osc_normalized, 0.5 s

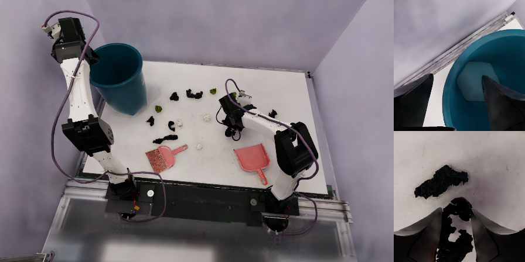R 354 -131 51, 54 -18 -82, -33 -94 0, 36. L 412 514 320, 49 62 -62, 82 -57 8, 66. Camera -161 19 947, 46 3 -89, 8 -100 1

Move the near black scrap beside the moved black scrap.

[-0.004, -0.001, -0.006, 0.003, -0.001, 0.003, 0.18, 0.000, 0.000, 0.000, 0.000, 0.000, 0.000, -0.57]
